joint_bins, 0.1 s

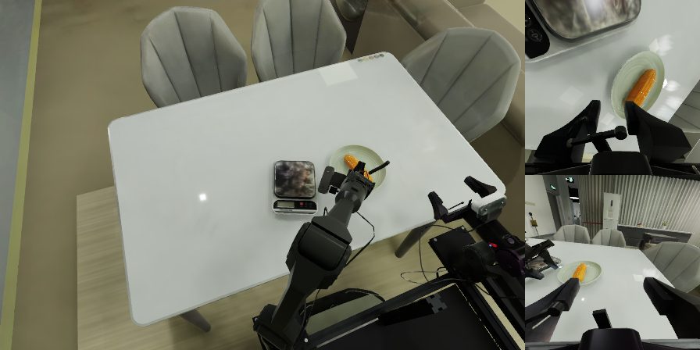R joints -2 -1 2 1 12 -5, 178 -287 162, 99 3 -16, 5 -99 10, 98. L joints -53 110 -75 8 31 -103, 305 -58 74, 35 -31 -88, 63 -61 47, 35. Camera -43 339 925, 48 -16 -86, -31 -95 0

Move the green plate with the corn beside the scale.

128 128 128 128 128 128 255 128 126 128 128 130 128 104
